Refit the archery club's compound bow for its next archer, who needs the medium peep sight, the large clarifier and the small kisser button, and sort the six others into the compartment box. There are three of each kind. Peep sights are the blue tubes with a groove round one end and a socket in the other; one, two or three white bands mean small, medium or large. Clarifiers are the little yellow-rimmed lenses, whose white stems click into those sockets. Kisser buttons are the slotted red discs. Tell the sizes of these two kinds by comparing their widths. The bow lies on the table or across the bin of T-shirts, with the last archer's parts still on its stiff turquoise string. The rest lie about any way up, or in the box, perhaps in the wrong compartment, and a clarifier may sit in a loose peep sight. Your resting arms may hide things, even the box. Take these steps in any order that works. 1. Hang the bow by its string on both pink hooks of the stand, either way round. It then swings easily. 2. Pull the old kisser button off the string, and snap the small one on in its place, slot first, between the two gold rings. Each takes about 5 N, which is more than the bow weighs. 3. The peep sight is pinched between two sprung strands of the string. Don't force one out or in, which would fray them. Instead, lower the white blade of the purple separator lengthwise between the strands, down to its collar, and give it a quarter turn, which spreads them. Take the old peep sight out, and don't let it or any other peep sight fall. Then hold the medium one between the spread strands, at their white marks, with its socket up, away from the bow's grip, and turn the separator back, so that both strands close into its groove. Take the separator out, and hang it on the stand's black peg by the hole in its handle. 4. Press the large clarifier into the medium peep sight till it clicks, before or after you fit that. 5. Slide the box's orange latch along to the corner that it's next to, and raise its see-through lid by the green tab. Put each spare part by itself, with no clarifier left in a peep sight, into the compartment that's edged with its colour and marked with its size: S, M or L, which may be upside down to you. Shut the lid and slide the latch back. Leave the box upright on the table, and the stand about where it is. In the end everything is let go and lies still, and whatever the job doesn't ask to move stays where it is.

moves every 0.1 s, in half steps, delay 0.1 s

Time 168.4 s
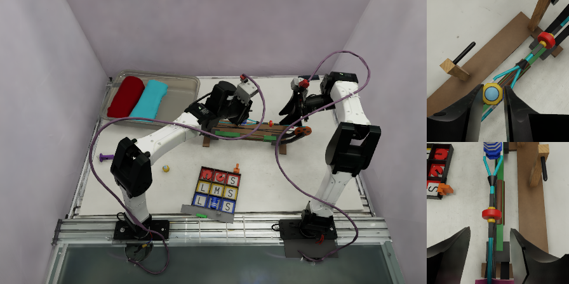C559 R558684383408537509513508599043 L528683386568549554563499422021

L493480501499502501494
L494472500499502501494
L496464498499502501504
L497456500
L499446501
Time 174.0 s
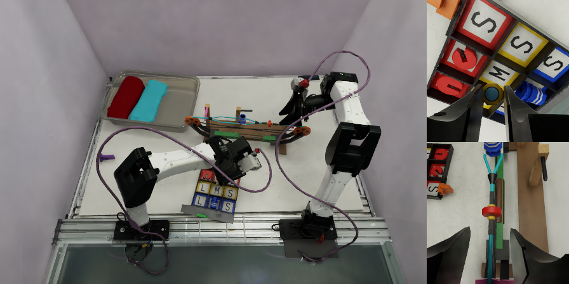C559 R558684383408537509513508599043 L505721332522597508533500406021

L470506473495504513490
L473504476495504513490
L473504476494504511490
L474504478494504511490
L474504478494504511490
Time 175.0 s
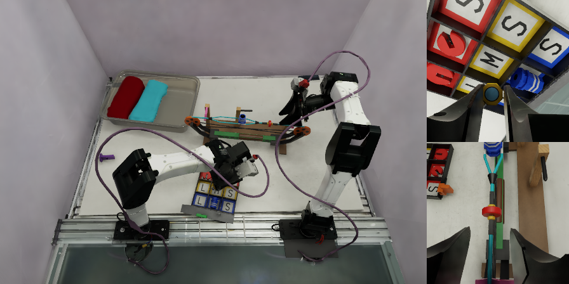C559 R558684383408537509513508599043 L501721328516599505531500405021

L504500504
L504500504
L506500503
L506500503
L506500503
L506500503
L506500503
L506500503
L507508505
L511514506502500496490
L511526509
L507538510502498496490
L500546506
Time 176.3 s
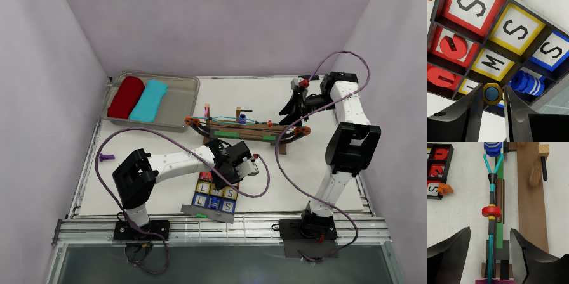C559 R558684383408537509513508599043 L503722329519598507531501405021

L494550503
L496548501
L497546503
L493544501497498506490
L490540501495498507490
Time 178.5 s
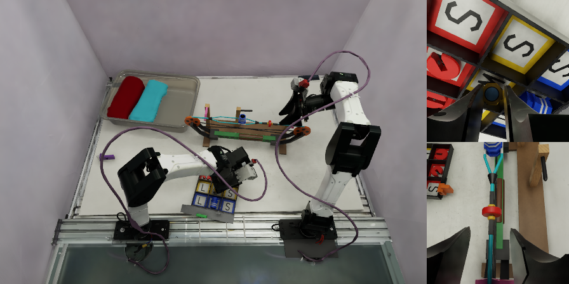C559 R558684383408537509513508599043 L502731329518598506531500405022

L499502501500500500506
L501496499
L506492497
L506490497
L504490499
L502480496500500500500
L497470494499500501500
L495454494
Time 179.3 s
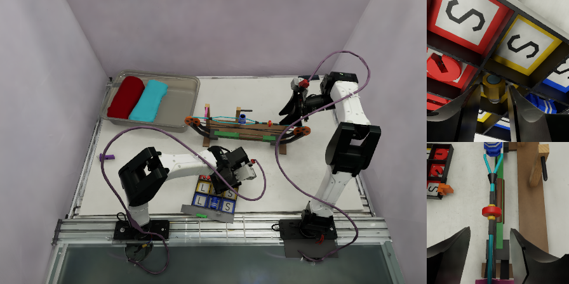C559 R558684383408537509513508599043 L501732329516599505531500405029

L497436497
L504424502
L508420503
L508438503503498494500
L507458502
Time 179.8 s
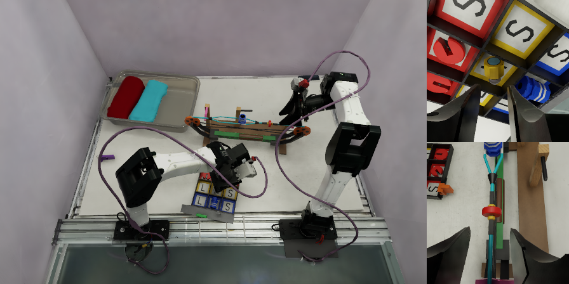C559 R558684383408537509513509599043 L501724329516599505531500405029

L502468490503486497500
L498466483504472499500
L497458476507454499500
L493452466509442498500
L489452461510428496500
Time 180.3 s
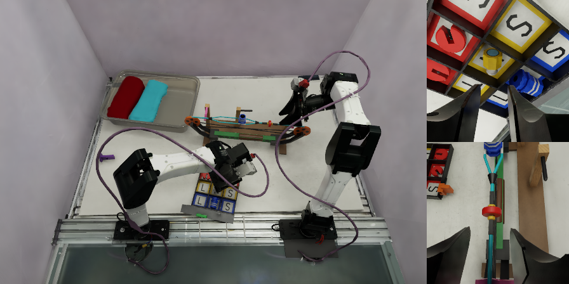C559 R558684383408537509513509599043 L500721327514599509544502410029

L485456460514416495500
L482470460514408492500
L478484458516404491500
L478498464515408486500
L481506471516412485500
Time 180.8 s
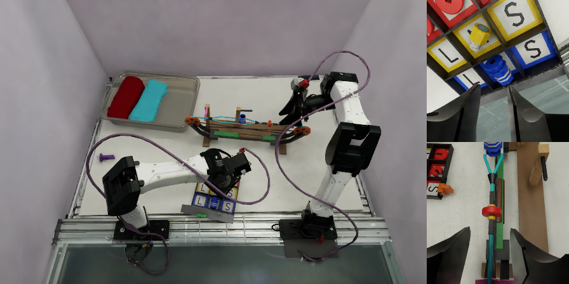C559 R558684383408537509513509599043 L500717319511597522579505439029

L487510480516424482500
L495512488518432481500
L499510493515446481500
L500506497515456484500
L499502499512468486500
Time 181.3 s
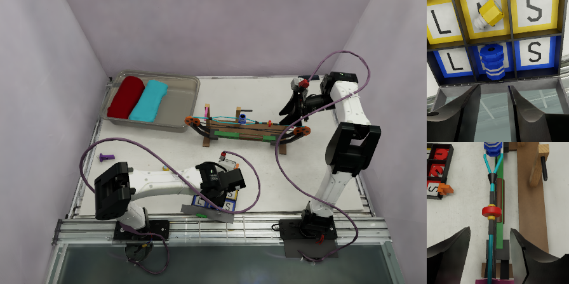C559 R558684383408537509513509599043 L497721315507595531595503470029

L499502499510476491500
L499500501509484492500
L500496503507488493500
L500494503506492495500
L500492503507494496500
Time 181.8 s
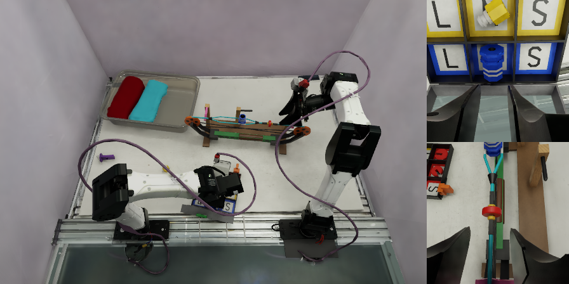C559 R558684383408537509513509599043 L497722315507594534598500478029

L500494503506496497500
L498494504506496497500
L497494503504496499500
L497496503
hold
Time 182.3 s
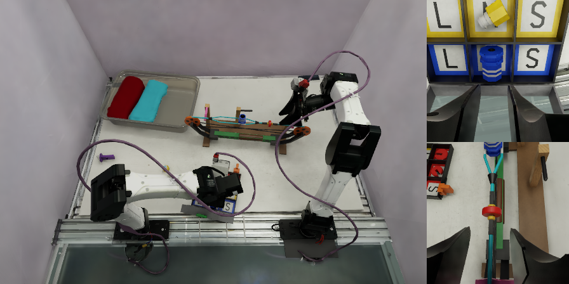C559 R558684383408537509513509599043 L497721315508593536598499480029

hold
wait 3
L500510500500502500500
L503518500
L503530503
L507536507
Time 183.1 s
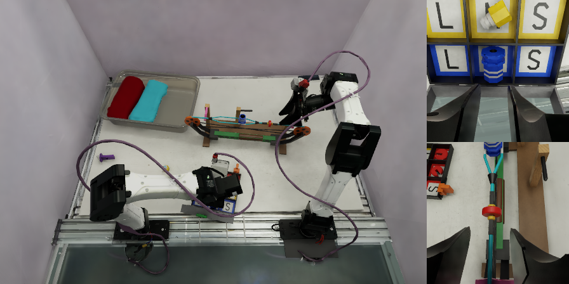C559 R558684383408537509513509599043 L497722315508593537598500481029

L508538506
L508540506
L508538506
L508536506
L507532507
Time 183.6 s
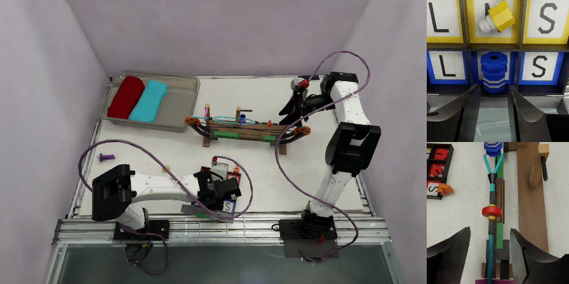C559 R558684383408537509513509599043 L496728315508593537598499481029

L507532507
L505528506
L501528504500502503500
L501520504
L501516504
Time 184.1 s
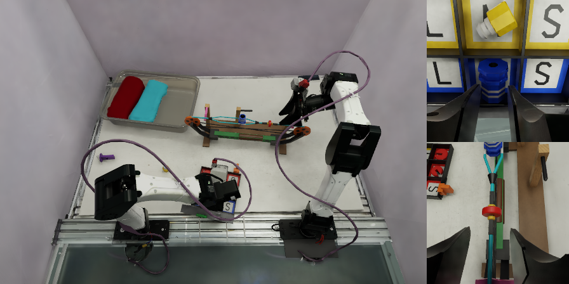C559 R558684383408537509513509599043 L496732315508593537598499481029

L503512506
L503510506
L501510504
L500510506
L501508504
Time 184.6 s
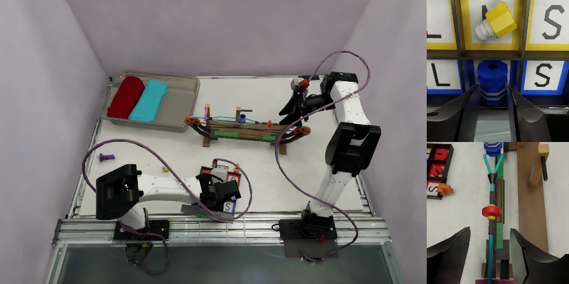C559 R558684383408537509513509599043 L497732315508593537598499481029

L500506503
hold
hold
hold
hold
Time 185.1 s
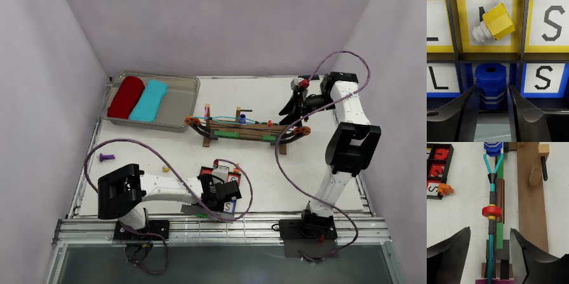C559 R558684383408537509513509599043 L497733315508593537598500479029

L499500501500498500471
L499500501500498500471
L499500501500498500477
L500500500500498500477
L500500500500500500477
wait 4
L497490500
L493482498499500501490
L493472498
L492460500
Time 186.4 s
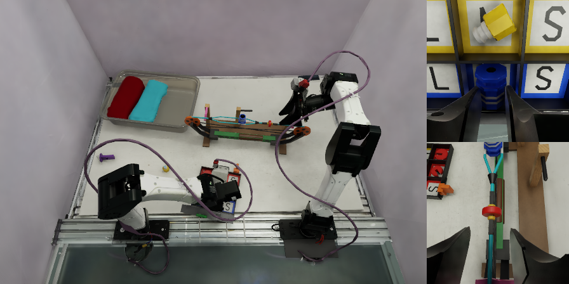C559 R558684383408537509513509599043 L497733315507593537598500479024

L497444506499500501490
L507430513
L522424524499506496490
L526428528499510496490
L540440526497522497490
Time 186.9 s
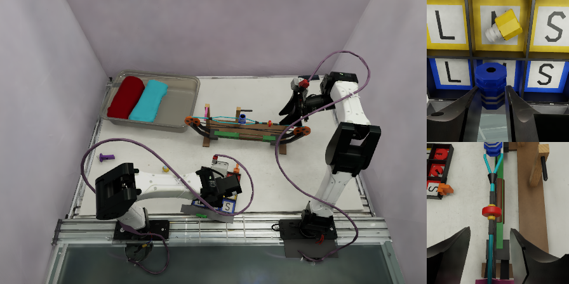C559 R558684383408537509513509599043 L496726319505593537598503480024

L553452519493532498490
L573466514490546501490
L583478513487554504490
L590482515489560502490
L593482518489562500490
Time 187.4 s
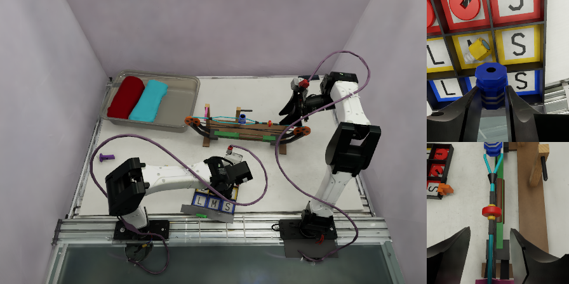C559 R558684383408537509513509599043 L507722324510594533592504460024

L594484520489562497490
L597484520489562494490
L597490523492564494490
L597490523493564493490
L597494525495564491490
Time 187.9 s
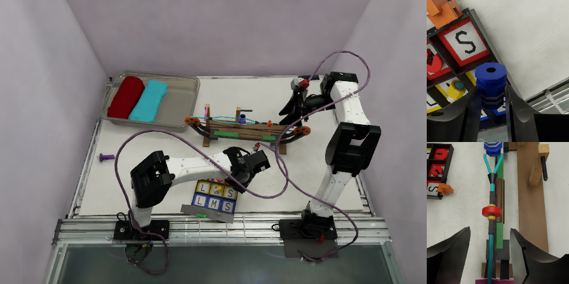C559 R558684383408537509513509599043 L522723330518595525574504433024

L596496528496564490490
L589498529498560489490
L587498529498558489490
L577496525496550487490
L571492521498542486490
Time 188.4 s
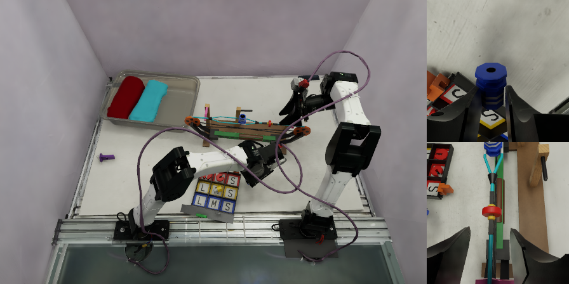C559 R558684383408537509513509599043 L535727337525595518550503414024

L549486509496528487490
L535480500498516489490
L531484496496510487490
L531492496496506487490
L531500496496506487490
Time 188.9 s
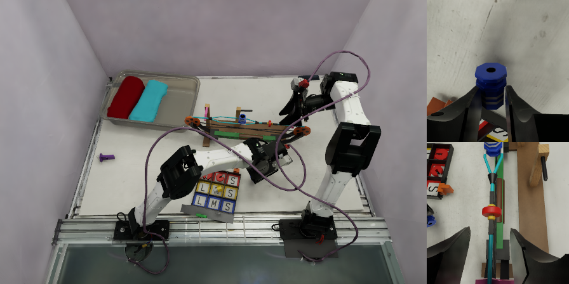C559 R558684383408537509513509599043 L538729339527595516543503410024

L531510496496506487490
L527514494496506487490
L522518491496506490490
L517520489495506491490
L517516489493506493490
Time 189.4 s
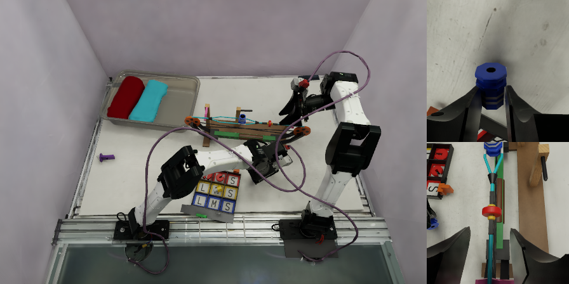C559 R558684383408537509513509599043 L539732340529594517542503410024

L519510491495506491490
L517504489493506493490
L517502489493506493490
L517498489495504491490
L517498489495504491490
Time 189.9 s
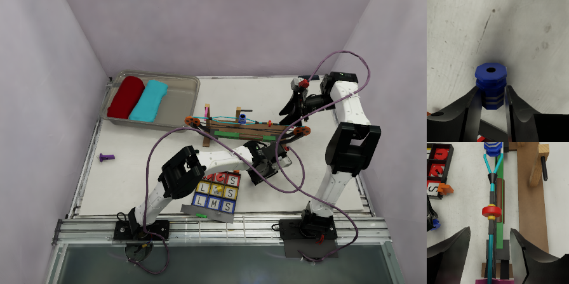C559 R558684383408537509513509599043 L539734340529594516542503409024

L519496491495504491490
L516496491496504493490
L513496493496504496490
L507496496
L506496497
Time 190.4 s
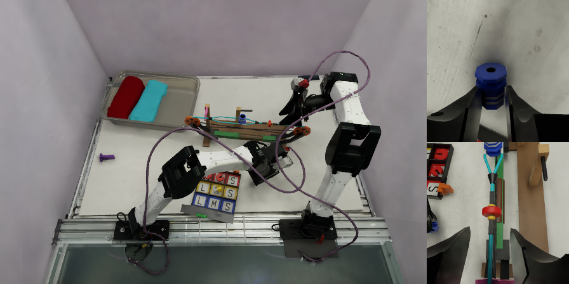C559 R558684383408537509513509599043 L541734339532594513541499409024

L504496502
L504496502
L504496502
L504494502
L503494503
L501494501
L500496500
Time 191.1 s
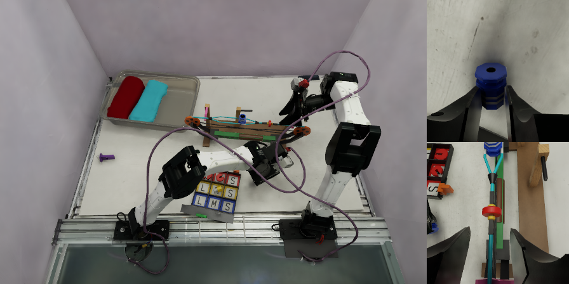C559 R558684383408537509513509599043 L541733339532594513540499408024

hold
hold
L499498501501500501517
L499498501501500501517
L499498501501500501516
hold
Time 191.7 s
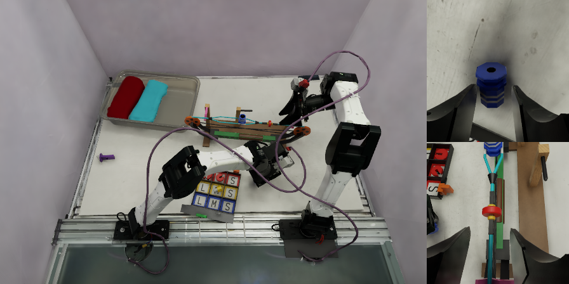C559 R558684383408537509513509599043 L542733339533594513540499408039

L496504498
L497502500
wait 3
L496494498
L492486497
L485468495500500503500
L482450495
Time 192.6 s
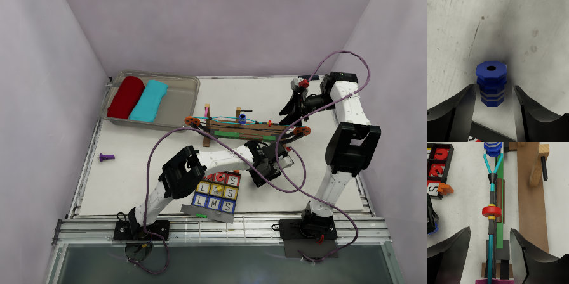C559 R558684383408537509513509599043 L541733338531594513540499408039

L479428498500498500500
L483408502
L473396512503494489500
L462392521506492486500
L439396529506488486500
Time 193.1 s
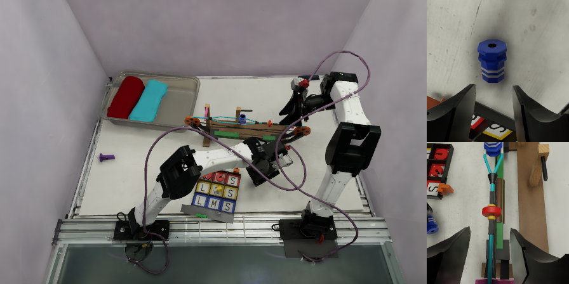C559 R558684383408537509513509599043 L537724338530595513541499409039

L417408530503484489500
L400426527502482493500
L396436525500482494500
L394444529503480492500
L392448536505478490500
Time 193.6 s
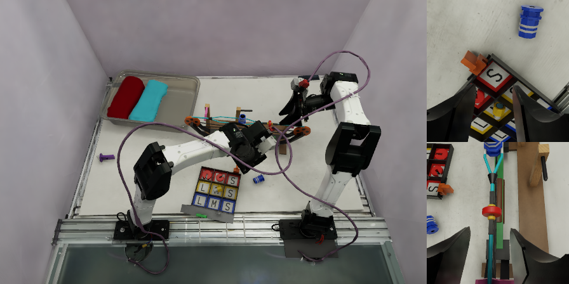C559 R558684383408537509513509599043 L522709345534592519551499414039

L390458549506474486500
L394462562509470483500
L396472571511468482500
L401478572514466482500
L401482569515466481500
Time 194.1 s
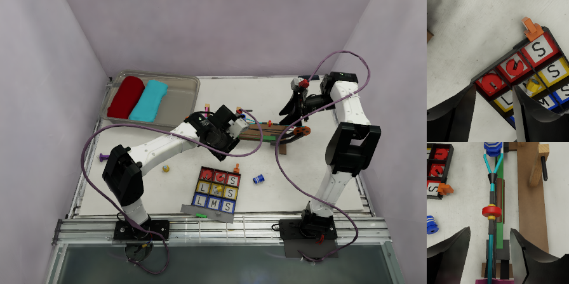C559 R558684383408537509513509599043 L499703357533590530568500427039

L398486564515468481500
L396486558518466481500
L394484553519466482500
L392486545522466483500
L391488541522466483500
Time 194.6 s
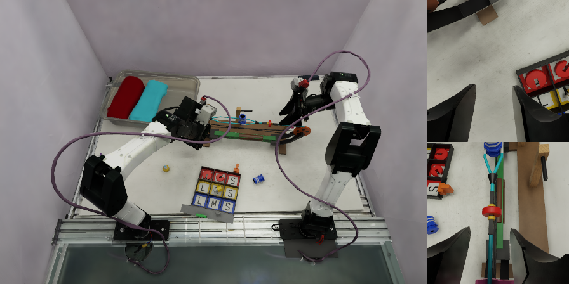C559 R558684383408537509513509599043 L476702368528585545585500447039

L388494540523466484500
L391500543526466484500
L403514554528468486500
L414526563527470488500
L433536569526476490500
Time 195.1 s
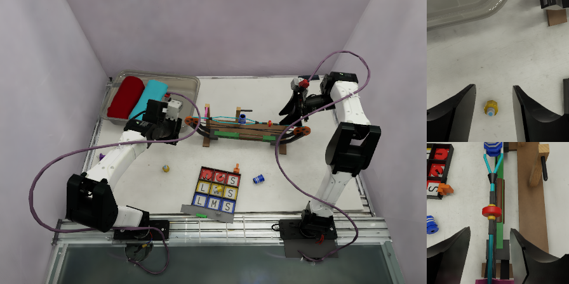C559 R558684383408537509513509599043 L453705376518578559596500471039

L447542573524480491500
L460550566520486492500
L468552557516490494500
L475544544513492493500
L480534535512494495500
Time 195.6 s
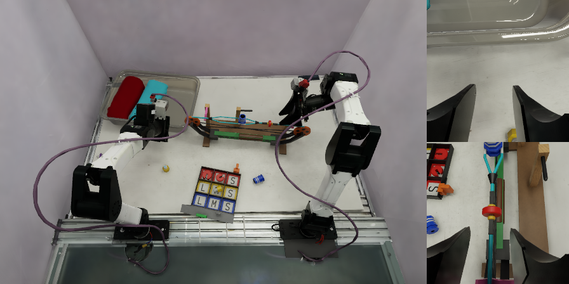C559 R558684383408537509513509599043 L443715385511575566599500483039

L485526525510496496500
L489524515507498496500
L494518508504500496500
L498512504504500496500
L500508503504500496500
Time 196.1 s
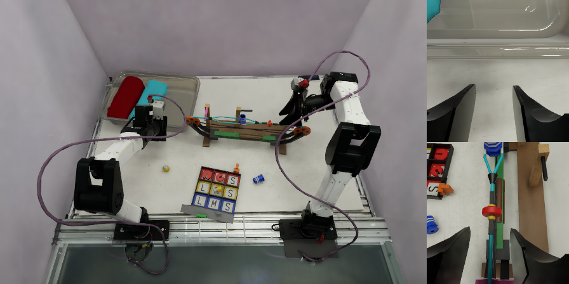C559 R558684383408537509513509599043 L440718388509573567599500486039

L503506503504502496500
L501508501
L501508501
L503508500
L503504500
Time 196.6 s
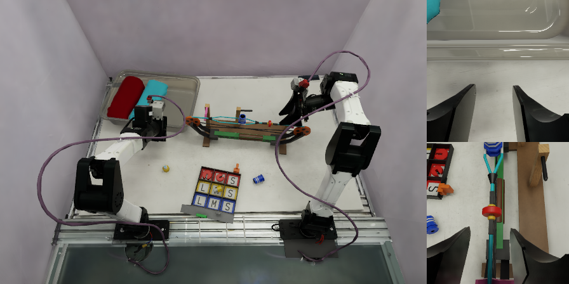C559 R558684383408537509513509599043 L440719388511573568599500485039

hold
hold
hold
hold
hold
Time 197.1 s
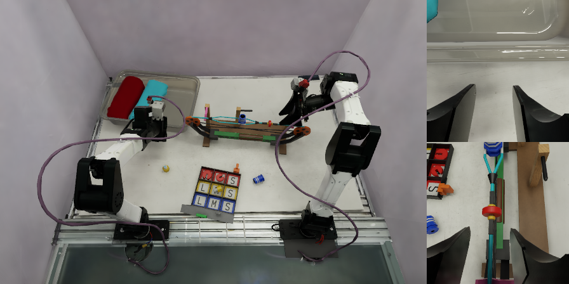C559 R558684383408537509513509599043 L441719388512572569599499484039

hold
L499500499500498500540
L499500499500498500540
L499500499500498500530
hold
hold
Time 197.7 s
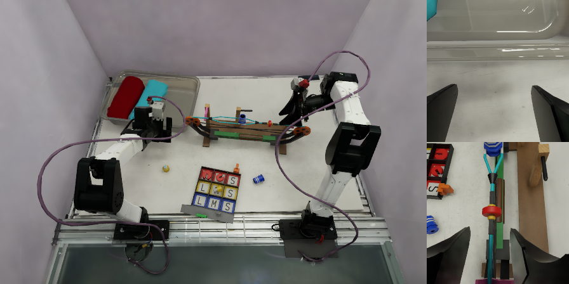C559 R558684383408537509513509599043 L441719388512572569599499484079

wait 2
L501498510
L505498517
L506496527
L510496537
L508488544
L507478546506496500500
L505476544506494500500
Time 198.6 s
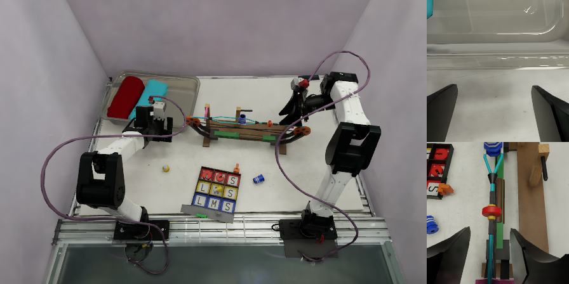C559 R558684383408537509513509599043 L441722391511574567599499485079

L505478541506494500500
L507482540504494499500
L508486536504494499500
L508484536504494499500
L510482537504494499500
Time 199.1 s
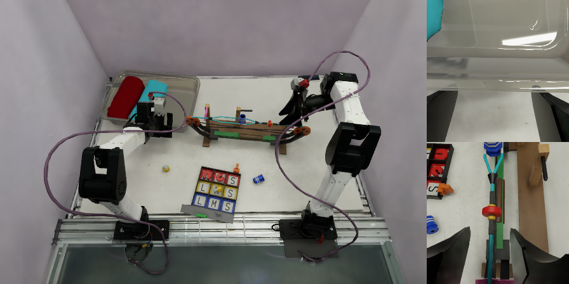C559 R558684383408537509513509599043 L440721394509573567599499488079

L510480540504494499500
L509478543507494499500
L508478541507492499500
L508478541507492499500
L508476544507492499500
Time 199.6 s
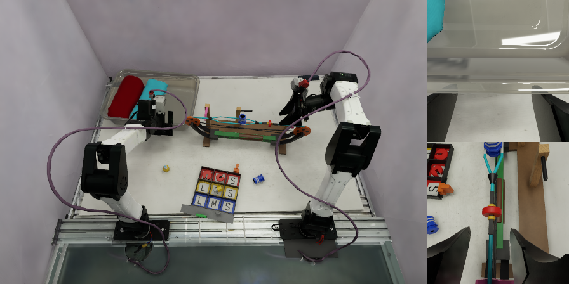C559 R558684383408537509513509599043 L440722397508574567599499490079

L507476546507492499500
L507476543507492499500
L508476541507492499500
L508476539508494500500
L508476539508494500500
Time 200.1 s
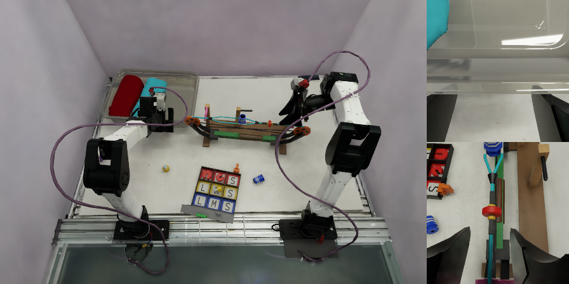C559 R558684383408537509513509599043 L441722401506574567600499493079

L507478537508494500500
L508476539508496500500
L508476536507496499500
L508476533508496500500
L509476530507498499500
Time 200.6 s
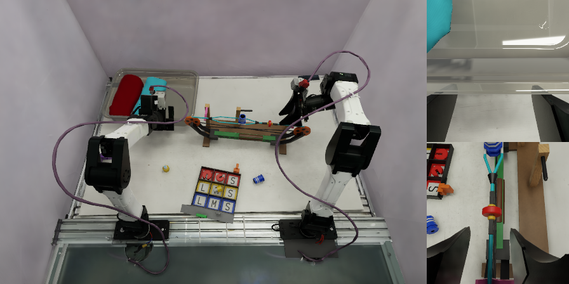C559 R558684383408537509513509599043 L441722402505574567600499494079

L509476527508498500500
L509476527508498500500
L509476527508498500500
L507478526507498499500
L508482520507500499500
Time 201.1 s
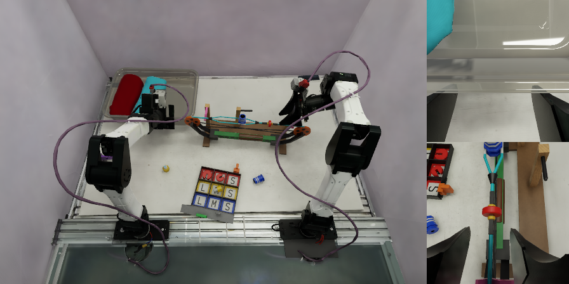C559 R558684383408537509513509599043 L441720404503573568600499496079

L505488512
L504496504
L503498503
L503498503
L503498503
L503498503
hold
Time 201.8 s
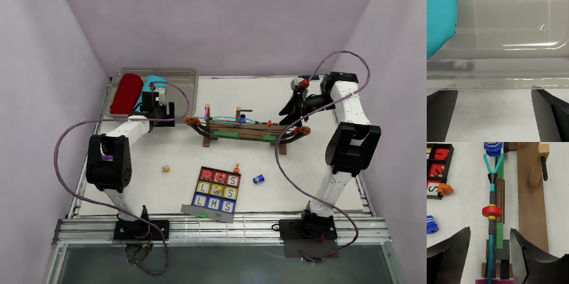C559 R558684383408537509513509599043 L441719406503572569600499496079

hold
hold
hold
hold
hold
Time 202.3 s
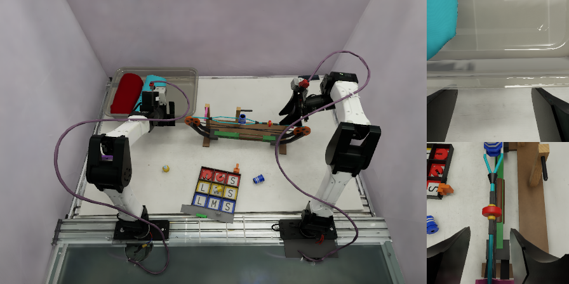C559 R558684383408537509513509599043 L441719406503572570600499496079

L498500491499500501460
L498498486499500501460
L498492474497500500460
L497488462494500500460
L496470457493500501462
